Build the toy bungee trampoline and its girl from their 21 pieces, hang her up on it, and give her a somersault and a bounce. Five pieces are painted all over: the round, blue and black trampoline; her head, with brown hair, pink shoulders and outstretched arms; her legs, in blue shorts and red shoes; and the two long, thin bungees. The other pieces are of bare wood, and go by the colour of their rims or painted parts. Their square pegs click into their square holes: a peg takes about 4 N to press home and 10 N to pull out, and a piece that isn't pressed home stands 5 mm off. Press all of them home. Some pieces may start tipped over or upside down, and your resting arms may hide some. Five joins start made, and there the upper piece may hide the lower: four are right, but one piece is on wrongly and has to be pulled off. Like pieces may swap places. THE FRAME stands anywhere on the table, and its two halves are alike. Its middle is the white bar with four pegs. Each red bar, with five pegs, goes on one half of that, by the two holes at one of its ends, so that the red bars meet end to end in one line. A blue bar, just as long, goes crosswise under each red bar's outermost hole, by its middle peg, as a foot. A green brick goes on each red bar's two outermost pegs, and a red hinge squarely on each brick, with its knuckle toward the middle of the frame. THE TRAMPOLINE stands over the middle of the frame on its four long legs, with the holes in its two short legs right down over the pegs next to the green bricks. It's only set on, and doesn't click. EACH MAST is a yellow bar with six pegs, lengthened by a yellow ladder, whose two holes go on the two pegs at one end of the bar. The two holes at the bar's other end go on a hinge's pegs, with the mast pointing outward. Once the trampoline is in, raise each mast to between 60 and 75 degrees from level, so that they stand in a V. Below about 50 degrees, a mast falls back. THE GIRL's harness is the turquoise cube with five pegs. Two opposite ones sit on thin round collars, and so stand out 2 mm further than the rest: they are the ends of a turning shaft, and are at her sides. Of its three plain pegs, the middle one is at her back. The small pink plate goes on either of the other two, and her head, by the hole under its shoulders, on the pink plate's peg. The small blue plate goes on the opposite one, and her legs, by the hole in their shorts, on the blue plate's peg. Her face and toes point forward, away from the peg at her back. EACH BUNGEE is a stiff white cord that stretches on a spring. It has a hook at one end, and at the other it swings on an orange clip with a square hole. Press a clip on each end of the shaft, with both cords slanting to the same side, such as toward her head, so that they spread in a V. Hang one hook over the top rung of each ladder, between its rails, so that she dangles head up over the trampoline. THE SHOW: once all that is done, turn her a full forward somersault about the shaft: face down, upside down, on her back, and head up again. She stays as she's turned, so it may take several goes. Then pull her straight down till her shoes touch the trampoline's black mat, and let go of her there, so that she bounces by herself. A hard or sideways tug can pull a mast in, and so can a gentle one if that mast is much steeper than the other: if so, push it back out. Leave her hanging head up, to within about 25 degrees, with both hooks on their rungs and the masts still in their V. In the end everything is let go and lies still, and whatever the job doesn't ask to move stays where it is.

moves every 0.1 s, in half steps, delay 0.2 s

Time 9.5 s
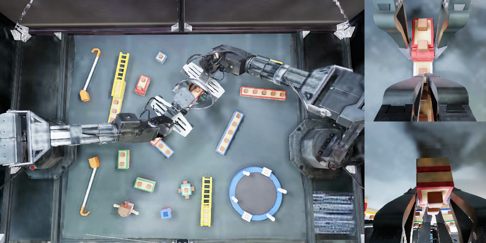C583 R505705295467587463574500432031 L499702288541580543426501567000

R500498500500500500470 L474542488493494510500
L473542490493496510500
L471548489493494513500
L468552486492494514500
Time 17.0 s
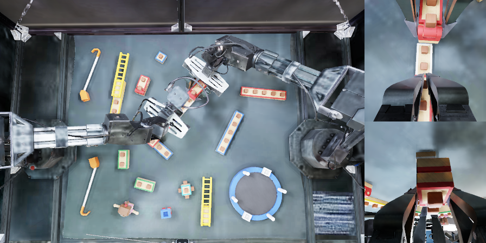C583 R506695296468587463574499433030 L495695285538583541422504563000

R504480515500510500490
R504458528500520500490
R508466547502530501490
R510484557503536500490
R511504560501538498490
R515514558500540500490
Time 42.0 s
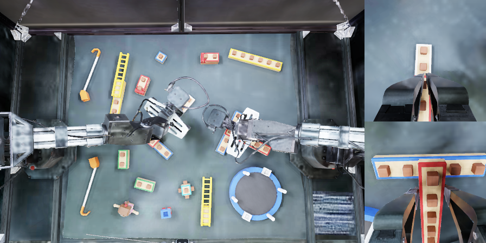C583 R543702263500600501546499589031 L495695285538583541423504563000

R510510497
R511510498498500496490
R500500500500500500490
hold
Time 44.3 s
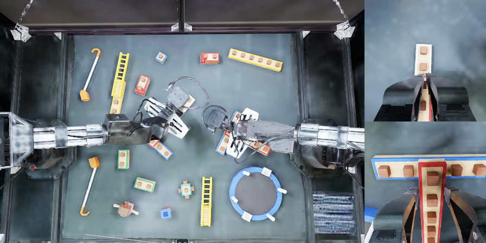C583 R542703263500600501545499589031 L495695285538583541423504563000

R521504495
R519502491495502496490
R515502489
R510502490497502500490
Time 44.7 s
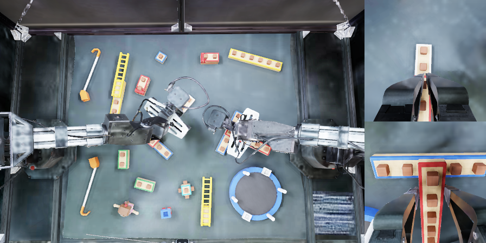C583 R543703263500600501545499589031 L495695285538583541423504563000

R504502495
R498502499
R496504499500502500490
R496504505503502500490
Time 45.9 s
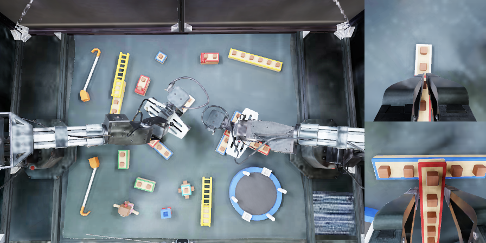C583 R543703263500600501545499589031 L495695285538583541423504563000

R511506495
R504510501
R503514502
R503516502
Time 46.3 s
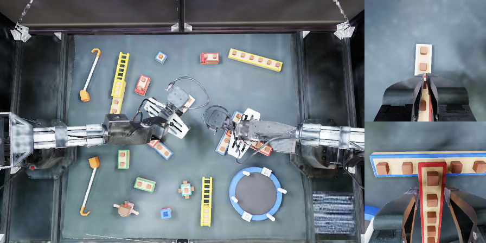C583 R544703263500600501545499589031 L495695285538583541423504563000

R507516500
R511514498
R513514499499502494490
R516516499499502494490
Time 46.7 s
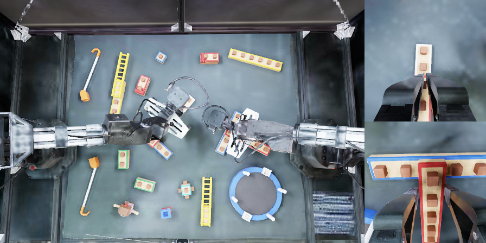C583 R543704263500600501546499589031 L495695285538583541423504563000

R517516497499502494490
R520514497499502494490
R520512497499502492490
R500500500500500500490
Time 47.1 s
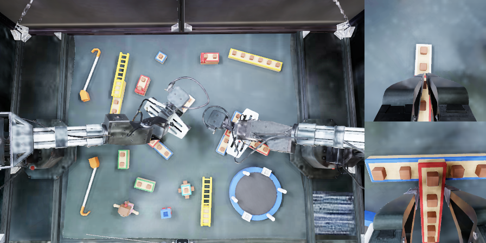C583 R543706263501600501546499589031 L495695285538583541423504563000

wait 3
R503502500500500500515
R503502500500500500515
R503502500500500500513
R506502499
R506502499
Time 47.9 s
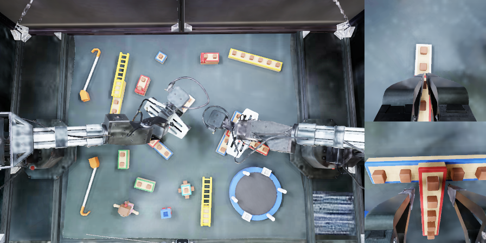C583 R543706263500600501546499589043 L495695285538583541423504563000

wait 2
R503472500
R503444500
R485434489500486500500
R465438480500472503500
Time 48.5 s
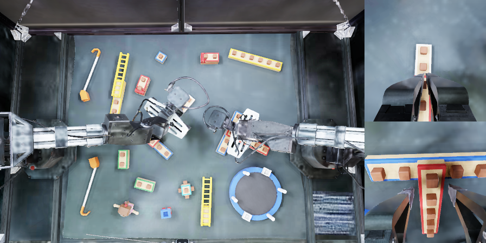C583 R544705263501600501546499589044 L495695285538583541423504563000

R460454471500462503500
R459464468500458503500
R459476465500458503500
R459480465499458502500
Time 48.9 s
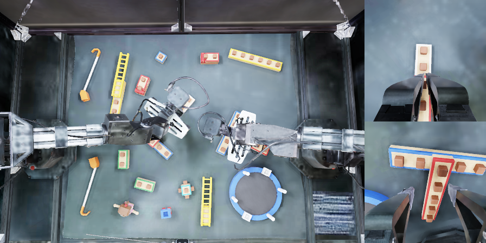C583 R540695259502600501530499595044 L495695285538583541423504563000

R460484463500458500500
R461484462500460500500
R463486459499458502500
R465486457499458502500
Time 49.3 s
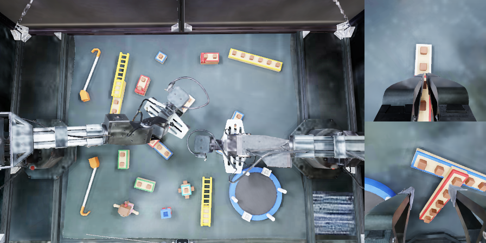C583 R535693254502600501507499600044 L495695285538583541423504563000

R466488455499458502506
R464488454499460502506
R466490451499460502505
R466490451499460502500
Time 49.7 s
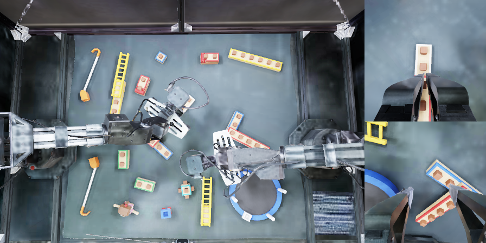C583 R529692246502600501480500598047 L495695285538583541423504563000

R469490450500458503500
R470492449500458503500
R472492447499458502500
R474494444499460502500
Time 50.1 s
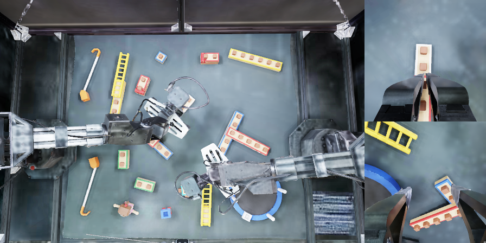C583 R524691237502600501453500588051 L495695285538583541423504563000

R476494445499460502506
R477494444499458502506
R478496442499458502505
R481496441499460502500
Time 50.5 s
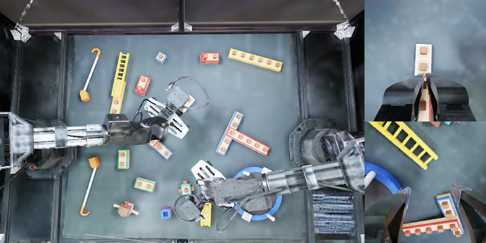C583 R520692228502600501431500573055 L495695285538583541423504563000

R482498440499458502500
R483498438499458502500
R484500437499458502500
R487502436499460502500
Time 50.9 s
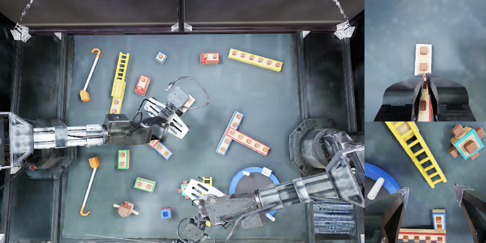C583 R517693217502600501415501552059 L495695285538583541423504563000

R489502440498462503500
R493502445498466503500
R492500457498472503500
R491502464498478503500
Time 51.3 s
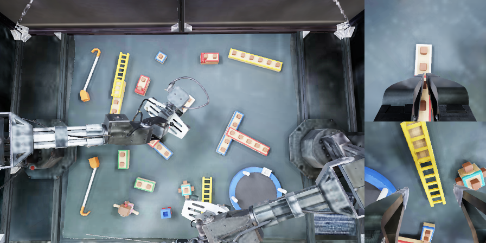C583 R516695208502600502405501532059 L495695285538583541423504563000

R492502470498484503500
R493502475498488503500
R494500478499488502500
R491498481498490503500
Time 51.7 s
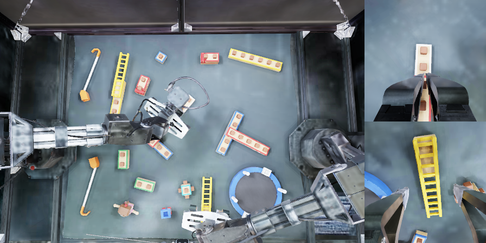C583 R516697202502600502401502517059 L495695285538583541423504563000

R494498481499490502500
R494498481498490503500
R495496484498492503500
R495492486498494503500
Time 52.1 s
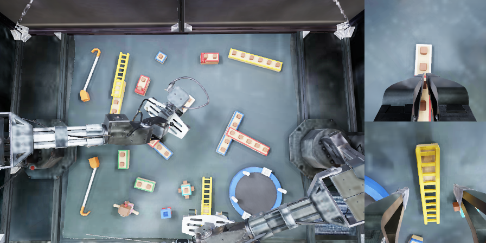C583 R516699199502600502401502511059 L495695285538583541423504563000

R494490491
R495488494
R495490494
R495488494
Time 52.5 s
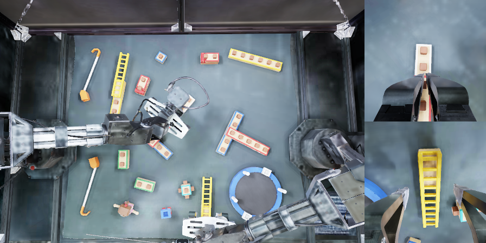C583 R516700198502600502400502508059 L495695285538583541423504563000

R495488494
R495488494
R495488494
R495488494
R495488494
R495488494
R495488494
R497490498
R498492499
R498494499
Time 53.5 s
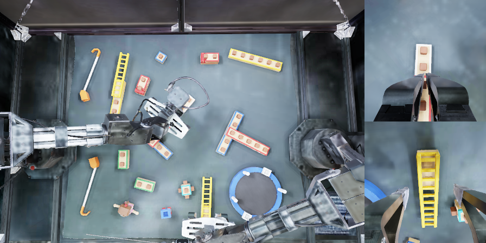C583 R515700198501600501400501507059 L495695285538583541423504563000

R498494499
R498494499
R498494499
R498494499
R498494499
R498494499
R500496500
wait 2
R502496501
R504512495
R507526490
R508534489
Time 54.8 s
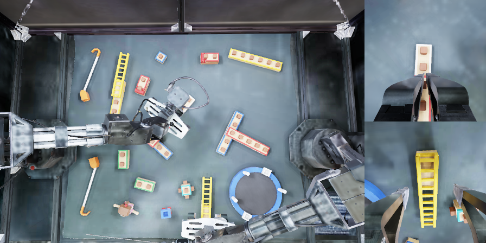C583 R515699197500600501400500507059 L495695285538583541423504563000

R509540494
R507542500
R508540503
R508536503
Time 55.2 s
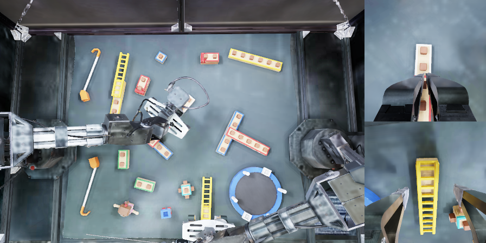C583 R515702195499600500400499506059 L495695285538583541423504563000

R508536503
R509536504
R509534504
R509528504
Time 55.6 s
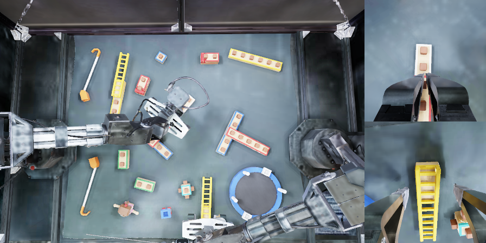C583 R515705195499600500400499506059 L495695285538583541423504563000

R508524506
R508520506
R508520506
R508520506
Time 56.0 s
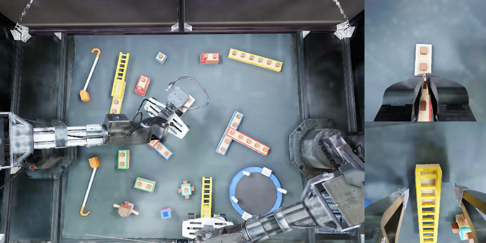C583 R515707195499600500400499506059 L495695285538583541423504563000

R508520506
R508518506
R506518505
R505514504
R503508502
R503506502
R503506502
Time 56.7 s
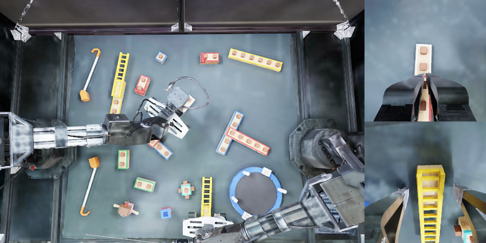C583 R516709195500600500400500506059 L495695285538583541423504563000

R502504501
hold
hold
hold
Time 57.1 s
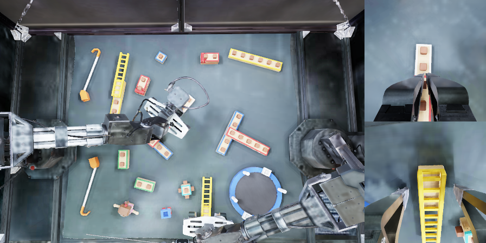C583 R516709196500600501400500507059 L495695285538583541423504563000

hold
R500500500500498500460
R502500501500498500460
R500500500500498500460
R500498500500500500470
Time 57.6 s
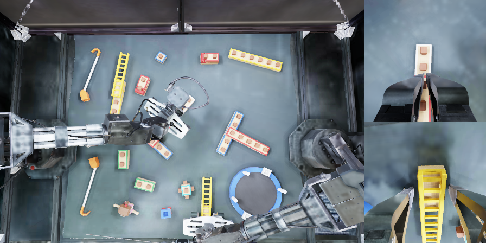C583 R516709196500600501400500507045 L495695285538583541423504563000

R500500500500500500470
R500500500500498500470
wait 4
R508460496500504500490
R516420492500510500490
R506400526499522502490
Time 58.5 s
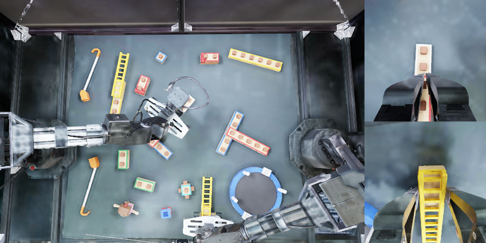C583 R516709196500600501400500507030 L495695285538583541423504563000

R492396559496532505490
R483418581496534505490
R485440593498532503490
R489456586498528503490
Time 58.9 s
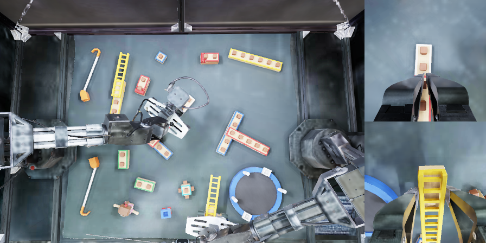C583 R518697201502600501402502519030 L495695285538583541423504563000

R494460582498528503490
R496462584498528503490
R498466585499528502490
R500468584500528503490
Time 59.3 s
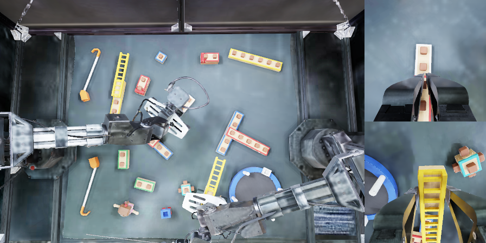C583 R517691216502600501406501535030 L495695285538583541423504563000

R505472585500526503490
R505472585500526503490
R509476586499528502490
R514476587499528502490
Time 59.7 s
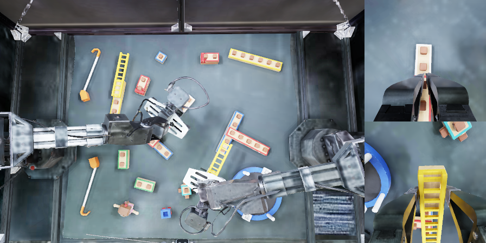C583 R517688228502600501412501547030 L495695285538583541423504563000

R514478587500528503490
R518480585500528503490
R523480584500528503490
R523482584500528503490
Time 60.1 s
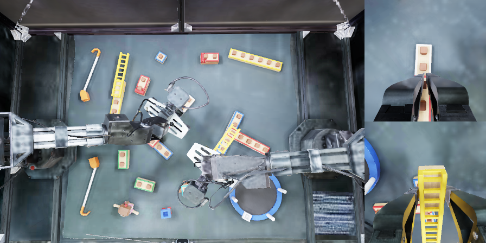C583 R519685242502600501420501560030 L495695285538583541423504563000

R528484584499530502490
R532486582499530502490
R533488581499530502490
R538490577500530503490
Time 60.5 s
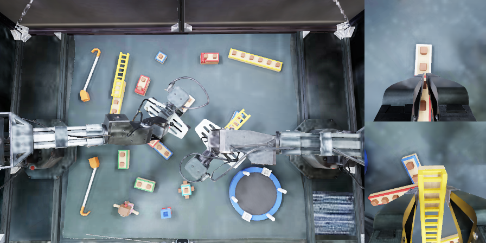C583 R524683258502600500432501573030 L495695285538583541423504563000

R541490577502530501490
R540490574502530501490
R545492575502530501490
R549494572499530502490
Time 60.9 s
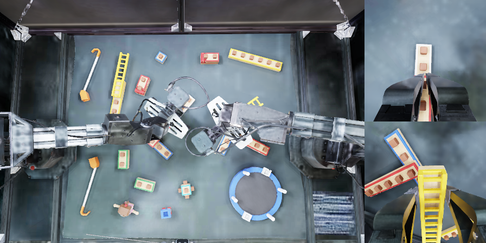C583 R531682271502600500445501583030 L495695285538583541423504563000

R550496571500530503490
R554498569502530501490
R556500566502530501490
R556500566502530501490
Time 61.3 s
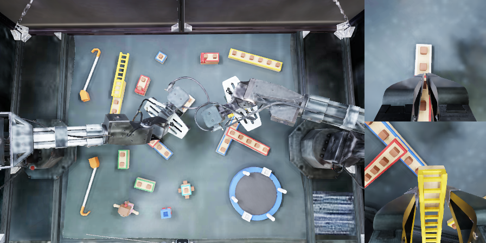C583 R540682283502600500460501592030 L495695285538583541423504563000

R559502562500532503490
R563504560500532500490
R560504556500530500490
R562506555502530501490
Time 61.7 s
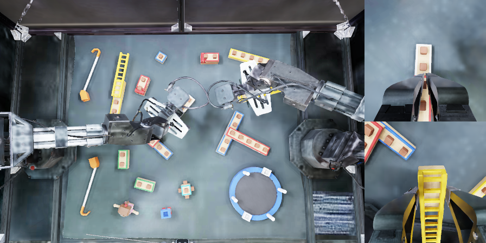C583 R550683294502600500477501597030 L495695285538583541423504563000

R564508554502530501490
R562508550502530501490
R564512549500530500490
R565514550499530502490
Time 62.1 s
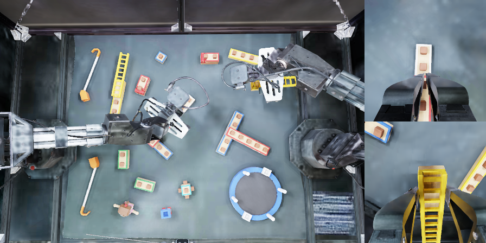C583 R561684302502600500496501600030 L495695285538583541423504563000

R564514549500528503490
R560522551502528501490
R554528552500528500490
R550532551500526500490
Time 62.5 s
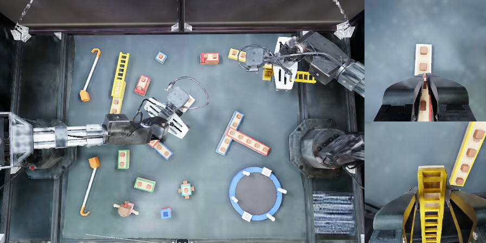C583 R571687311501600500513500599030 L495695285538583541423504563000

R537526537498518499490
R520526530500512500490
R508530526498506499490
R504528528
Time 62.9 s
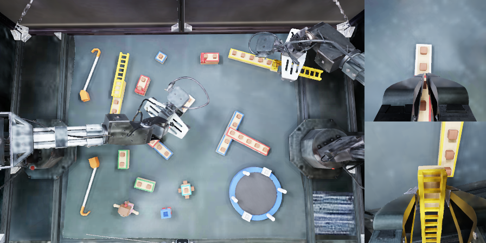C583 R579691318501600500526500597030 L495695285538583541423504563000

R506524526500504500490
R503516527
R502512524502504501490
R502510524
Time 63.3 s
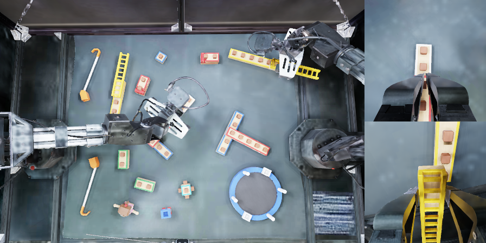C583 R579696320502600499528501596030 L495695285538583541423504563000

R501510523
R501510523502504501490
R500508520
R503504517
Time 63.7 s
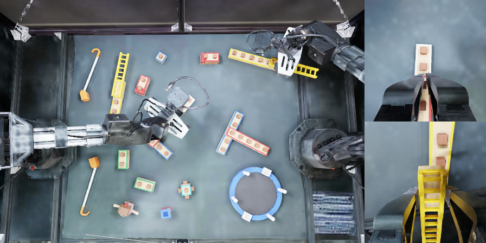C583 R579698322502600499529501596030 L495695285538583541423504563000

R502500514
R502498511
R502498511
R502498511
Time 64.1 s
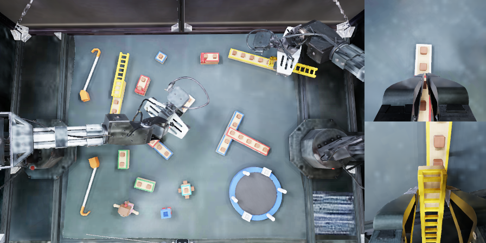C583 R579699323501600499529501596030 L495695285538583541423504563000

R502498511
R502498511
R502498511
R501498508
R499498504
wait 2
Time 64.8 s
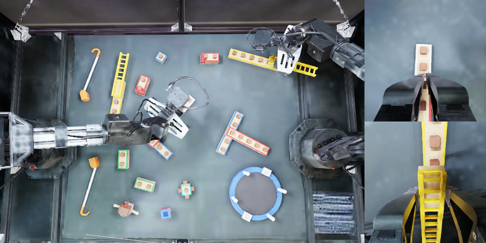C583 R580699325501600499530500595030 L495695285538583541423504563000

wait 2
R498504503
R495508506
R493510510
R493508507500498500490
R495508504
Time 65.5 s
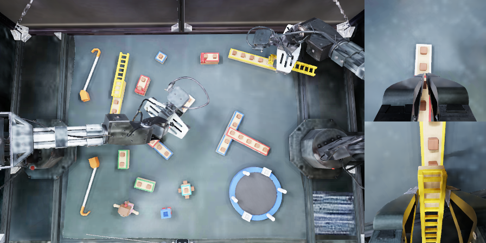C583 R579700326501600499530500595030 L495695285538583541423504563000

R496510502
R497510500
R497508498
R498506496
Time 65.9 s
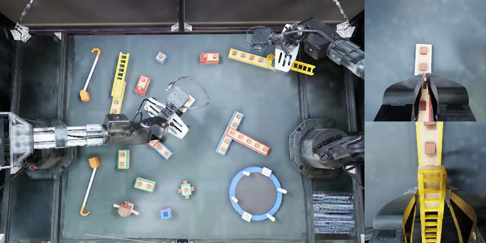C583 R579702327501600500530500595030 L495695285538583541423504563000

R499508494
R500508493
R500510493
R501510491
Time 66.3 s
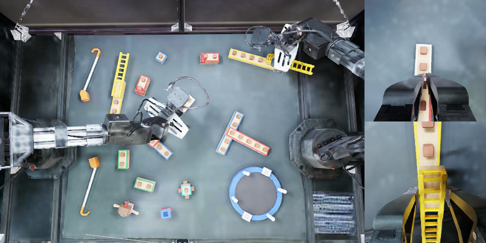C583 R578702327501600500530500595030 L495695285538583541423504563000

R503510490
R503510490
R501512488497498498490
R501512488
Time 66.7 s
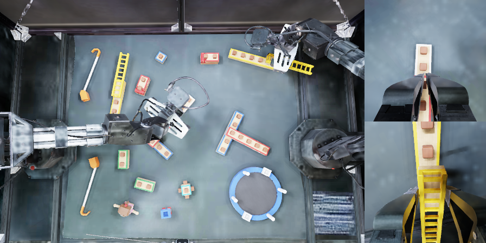C583 R578703327500600501530499595030 L495695285538583541423504563000

R503512490
R500500500500500500490
R500500500
R498498499
hold
R497502498498498499490
R495506494496498499490
R495504489
R497502483
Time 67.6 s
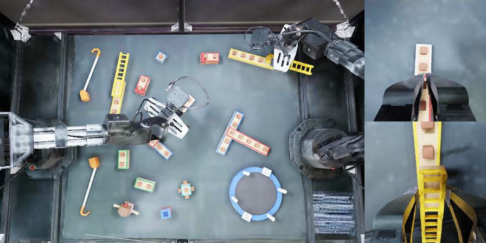C583 R578703327501600500530500595030 L495695285538583541423504563000

R500504483
R497502483
R492502484499498502490
R494502491500498500490
R495504496
R497504500501496498490
R503504502501496496490
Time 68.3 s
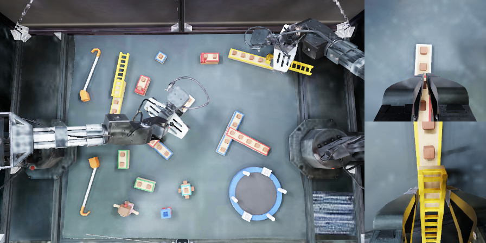C583 R578703327500600500530500595030 L495695285538583541423504563000

R508504506501496496490
R510504500
R512504494498498496490
R509504487497500498490
R507502480496500499490
